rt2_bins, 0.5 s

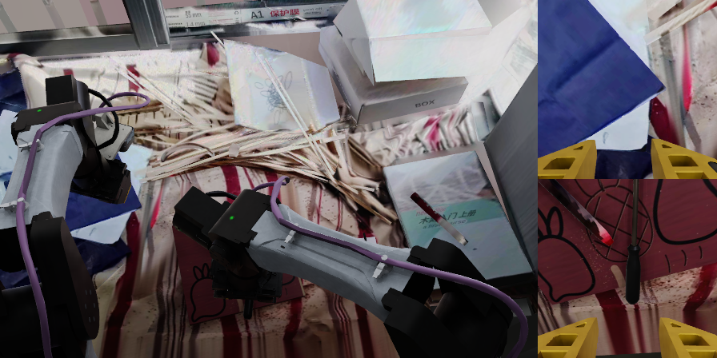R 229 57 81, -2 4 -100, -16 -99 -3, 35. L 418 281 94, 16 1 -99, -34 -94 -6, 31. Camera -4 42 864, 48 -4 -88, -8 -100 0

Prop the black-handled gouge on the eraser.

0 128 128 126 128 128 128 156 117 148 130 128 130 128 171
